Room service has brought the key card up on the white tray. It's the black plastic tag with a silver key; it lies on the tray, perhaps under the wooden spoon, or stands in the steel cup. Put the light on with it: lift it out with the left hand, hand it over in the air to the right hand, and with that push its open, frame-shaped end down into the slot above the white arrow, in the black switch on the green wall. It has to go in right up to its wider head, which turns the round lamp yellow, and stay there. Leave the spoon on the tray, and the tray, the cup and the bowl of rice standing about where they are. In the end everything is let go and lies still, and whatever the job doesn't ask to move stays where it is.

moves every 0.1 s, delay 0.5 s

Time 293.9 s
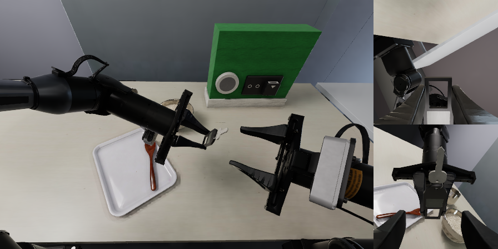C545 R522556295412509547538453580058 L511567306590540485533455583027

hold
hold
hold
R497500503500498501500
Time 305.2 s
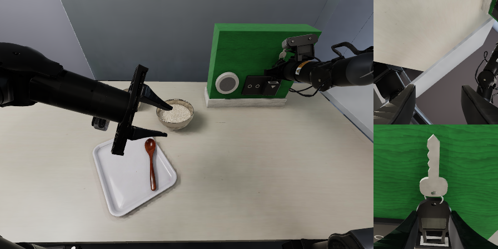C545 R583564390502535594600490501031 L490556310584552516521441578047

R497505501
R496506501
R495507500499499500490
R494507500
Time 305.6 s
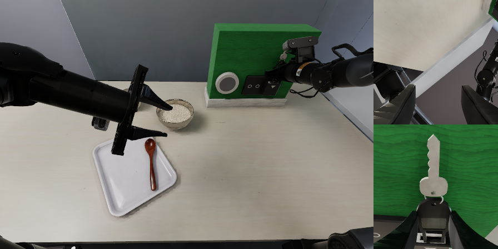C545 R585565390503536593600490501031 L490556310584552516521441578047

R494509500
R495510500498498502490
R496511499498499502490
R496512499497499504490
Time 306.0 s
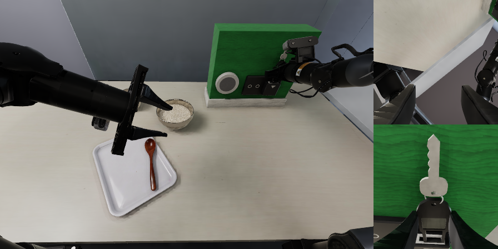C545 R585565390503536593599490500031 L490556310584552516521441578047

R498512499497499504490
R500513499497499505490
R501513499497499505490
R501512498497500504490
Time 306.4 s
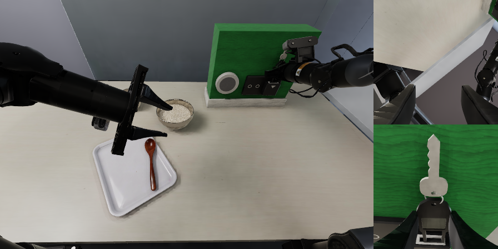C545 R585565390503536593600491501031 L490556310584552516521441578047

R500509498498500502490
R500508498
R499508498
R499507498
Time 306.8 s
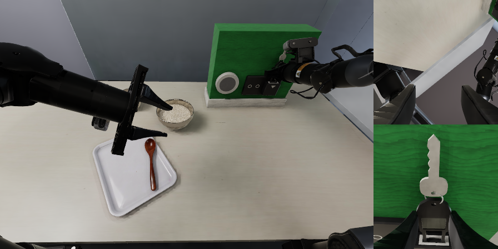C545 R585566391500537593600495502031 L490556310584552516521441578047

R499505498
R499505498
R499505498
R499504498
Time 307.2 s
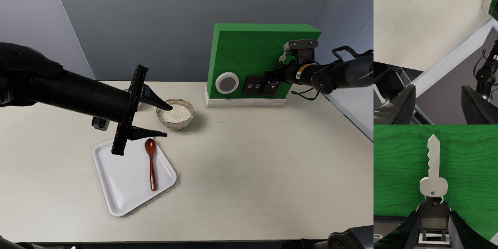C545 R585567391500537593600497502031 L490556310584552516521441578047

R499504498
R499504498
R499504498
R500504498
R500504499
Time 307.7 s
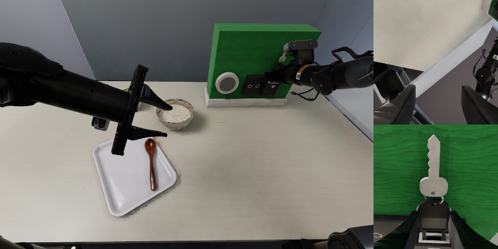C545 R585568391499537593600497502031 L490556310584552516521441578047

R500503499
R500503499
R500503499
R500503499
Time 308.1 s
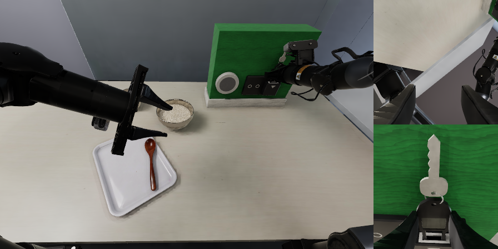C545 R585568391499537593600497502031 L490556310584552516521441578047

R501503499
R501503499
R501503499
R500502499
R500502499
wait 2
R502504501499500503490
R503509502498500506490
R502514502498500506490
R501518501497500503490
R500516501
R499513501
R499510501
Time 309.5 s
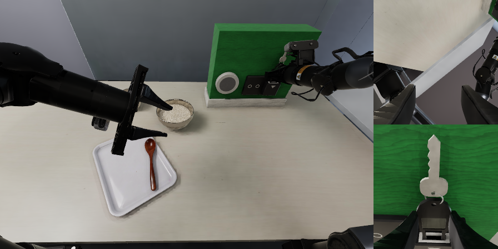C545 R585568391499537593600498502031 L490556310584552516521441578047

R500512501
R500516501
R500516501
R500517501
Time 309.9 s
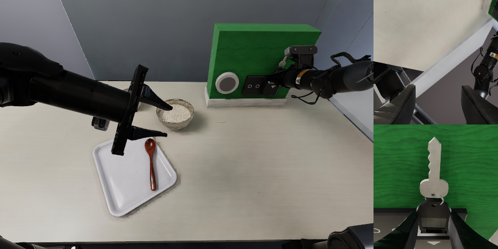C545 R586572391498540592600503501031 L490556310584552516521441578047

R501518500497500500490
R500518499
R501518499498500500490
R501517499
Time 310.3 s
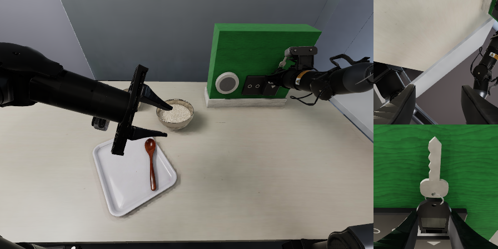C545 R586572391498538592600503501031 L490556310584552516521441578047

R501516498499500500490
R501516498
R500515499
R500515499497500500490
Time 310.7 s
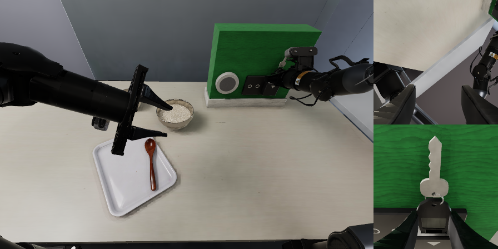C545 R586572390498537593600502501031 L490556310584552516521441578047

R500515499497500500490
R500515499497500500490
R500515499496500500490
R500516499496500500490
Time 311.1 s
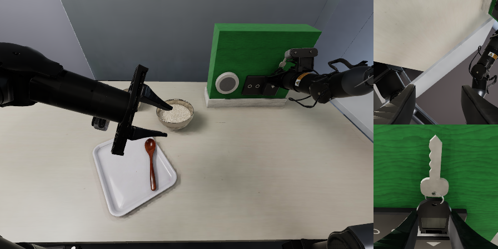C545 R586572390497534594600502502031 L490556310584552516521441578047

R500516499496500500490
R500515499496500501490
R501515499496500501490
R501515499496500501490
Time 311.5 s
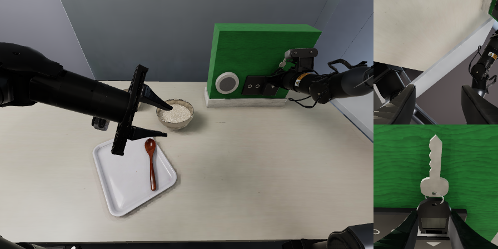C545 R586572390497534594600502502031 L490556310584552516521441578047

R500515499496500500490
R500516499496500500490
R500515499496501500490
R500513500496500500490
R500510501496500500490
R500506503496501500490
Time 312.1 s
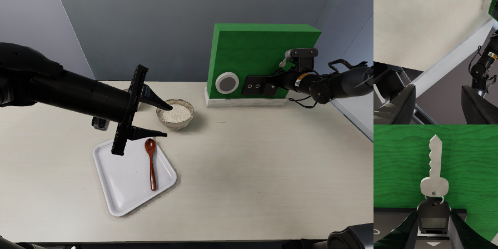C545 R586572390497534594600502502031 L490556310584552516521441578047

R500504503495501500490
R500503503495500499490
R500501503496500499490
R499500503
R499499502
R499499502
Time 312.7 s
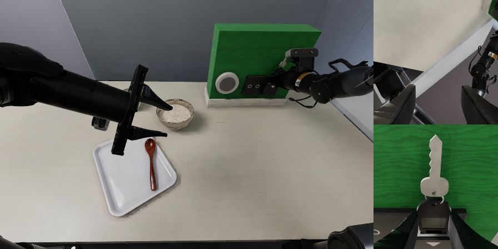C545 R586572390497535594600504501031 L490556310584552516521441578047

R499499502
R499503503498499498490
R499507503497499498490
R499509503
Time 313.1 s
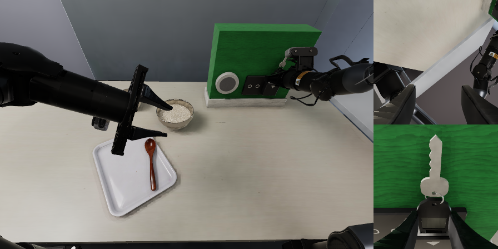C545 R586573391498538592600504501031 L490556310584552516521441578047

R499511502
R499510502
R499510501
R500511501
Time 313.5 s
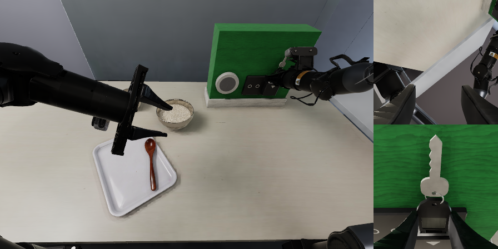C545 R586573391498539592600504501031 L490556310584552516521441578047

R499510500
R500510499500500500490
R500510499501500500490
R500509498
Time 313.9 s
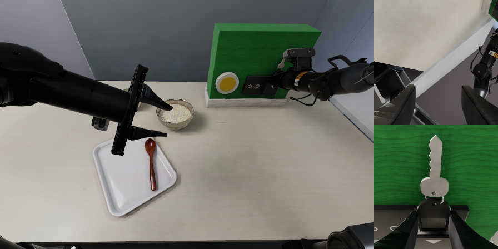C545 R586574391498540592600503501031 L490556310584552516521441578047

R500508499
R500508499
R500508500
R500508500
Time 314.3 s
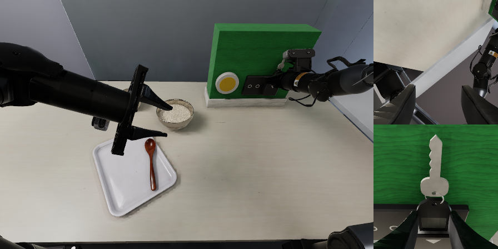C545 R586574391498539592600503501031 L490556310584552516521441578047

R500508500
R500508500
R500508500
R500507500
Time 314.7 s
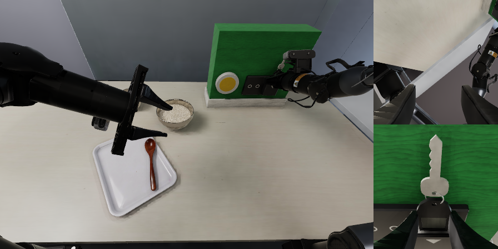C545 R586574391498538593600503501031 L490556310584552516521441578047

R500507500
R500507500
R500507500
R500507500
R500507500
R500497501500500500490
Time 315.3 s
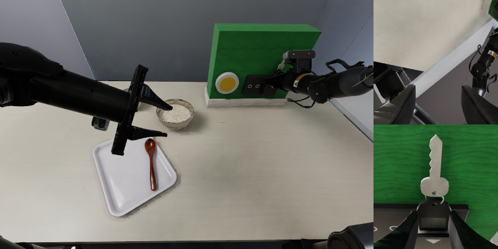C545 R586574391498537593600502501031 L490556310584552516521441578047

R500486502
R500488502
R500490501
R500490501
R500491501
R500491501
R500492501
R500492501501500500525
R500493501502500500525
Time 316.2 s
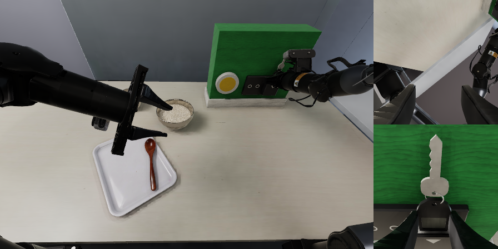C545 R586574391498539592600503501031 L490556310584552516521441578047

R500492501502500500520
R498481506507498499500
R497479506507498499500
R498481506507498499500
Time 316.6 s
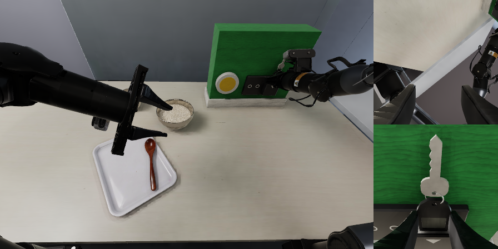C545 R586574391498539592600503501031 L490556310584552516521441578047

R498482506506498500500
R499484504505499500500
R499487502
R500491495
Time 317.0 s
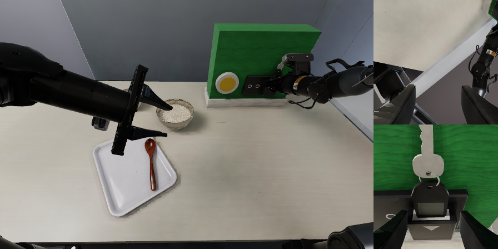C545 R586578389499544590600503499054 L490556310584552516521441578047

R500492491
R501493479
R502495470
R503499475
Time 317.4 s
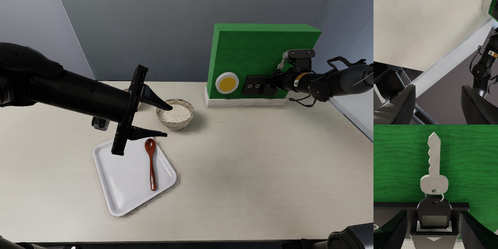C545 R586574390498540592600503501054 L490556310584552516521441578047

R504498477
R504498479
R504498479
R504498481
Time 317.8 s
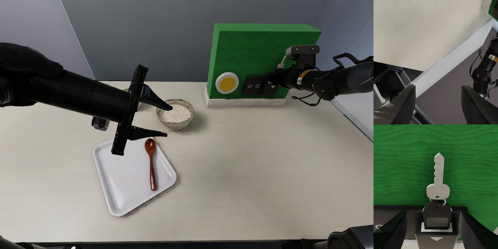C545 R585570387497538593600502502054 L490556310584552516521441578047

R503500486
R503496486
R503492485
R504495488
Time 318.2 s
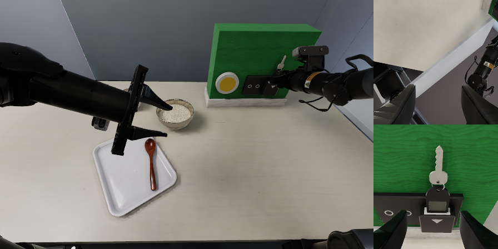C545 R585568380497538593600502502054 L490556310584552516521441578047

R505501492497501500500
R506507494496502500500
R506508495497502500500
R507507496497502500500
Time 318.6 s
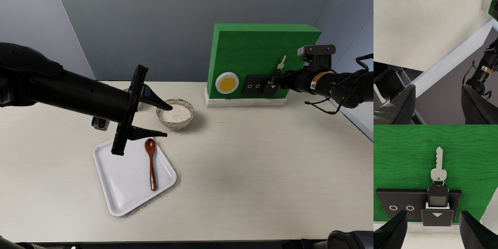C545 R585566376497537593600502502054 L490556310584552516521441578047

R507508496497503500500
R505506497498502500500
R503505498
R502502499
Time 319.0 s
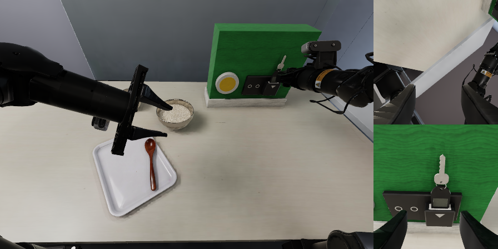C545 R584562374495537593600503504054 L490556310584552516521441578047

hold
hold
hold
hold
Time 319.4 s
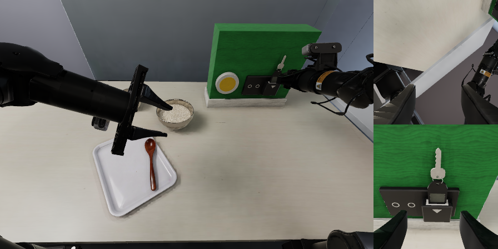C545 R586564373497538592600503502054 L490556310584552516521441578047

hold
hold
hold
hold
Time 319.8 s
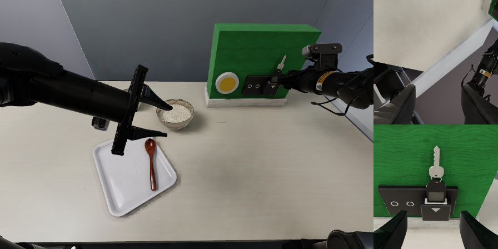C545 R586564373497539592600503502054 L490556310584552516521441578047

hold
hold
hold
hold
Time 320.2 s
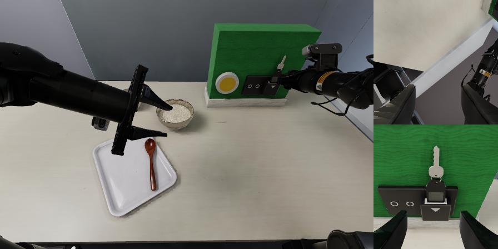C545 R586564373497539592600503502054 L490556310584552516521441578047

hold
hold
hold
hold
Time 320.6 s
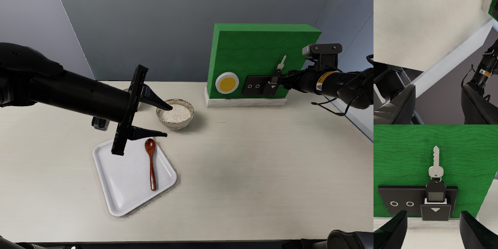C545 R586564373497539592600503502054 L490556310584552516521441578047

done
